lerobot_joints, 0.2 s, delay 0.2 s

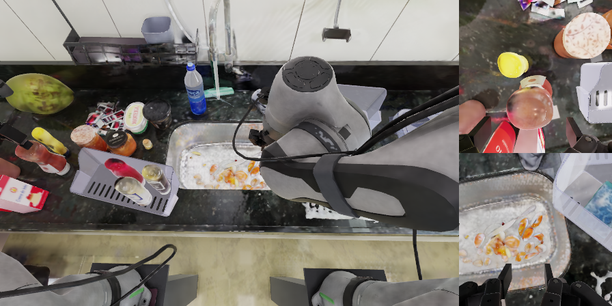R joints 16 -12 13 -157 -10 154 47, 390 -113 310, 21 -3 -98, -17 -99 -1, 44. L joints -31 -8 70 -137 12 133 45, 377 622 343, 0 1 -100, -26 -97 -1, 88. Camera 74 -3 863, 47 2 -88, 2 -100 -1
{"right_j1.pos": 16.0, "right_j2.pos": -12.2, "right_j3.pos": 13.2, "right_j4.pos": -156.7, "right_j5.pos": -10.1, "right_j6.pos": 153.9, "right_j7.pos": 47.1, "right_grip.pos": 49, "left_j1.pos": -30.8, "left_j2.pos": -8.3, "left_j3.pos": 69.8, "left_j4.pos": -136.8, "left_j5.pos": 11.6, "left_j6.pos": 133.4, "left_j7.pos": 45.2, "left_grip.pos": 100}

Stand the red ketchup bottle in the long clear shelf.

{"right_j1.pos": 16.0, "right_j2.pos": -12.2, "right_j3.pos": 13.2, "right_j4.pos": -156.7, "right_j5.pos": -10.1, "right_j6.pos": 153.9, "right_j7.pos": 47.1, "right_grip.pos": 50, "left_j1.pos": -34.9, "left_j2.pos": -1.9, "left_j3.pos": 74.3, "left_j4.pos": -138.1, "left_j5.pos": 2.9, "left_j6.pos": 137.4, "left_j7.pos": 52.9, "left_grip.pos": 100}
